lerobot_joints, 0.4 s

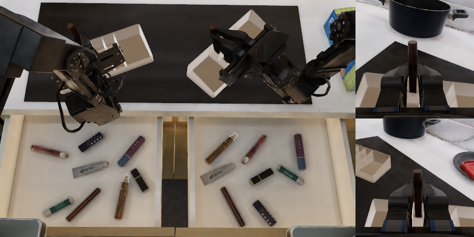R joints 8 55 22 -40 -72 -1, 488 -97 100, 70 70 -15, 72 -68 15, 12. L joints -30 56 22 -55 -77 0, 480 205 81, 91 40 -15, 42 -90 15, 12. Camera -13 -8 810, 39 -1 -92, 1 -100 2
{"right_j1.pos": 8.0, "right_j2.pos": 54.7, "right_j3.pos": 22.1, "right_j4.pos": -40.3, "right_j5.pos": -71.8, "right_j6.pos": -0.8, "right_grip.pos": 18, "left_j1.pos": -30.3, "left_j2.pos": 56.5, "left_j3.pos": 22.3, "left_j4.pos": -54.8, "left_j5.pos": -76.9, "left_j6.pos": -0.1, "left_grip.pos": 18}

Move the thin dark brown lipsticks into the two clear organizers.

{"right_j1.pos": 7.9, "right_j2.pos": 56.8, "right_j3.pos": 20.8, "right_j4.pos": -40.0, "right_j5.pos": -72.4, "right_j6.pos": -1.4, "right_grip.pos": 0, "left_j1.pos": -30.5, "left_j2.pos": 58.4, "left_j3.pos": 20.9, "left_j4.pos": -54.5, "left_j5.pos": -77.5, "left_j6.pos": -1.2, "left_grip.pos": 0}
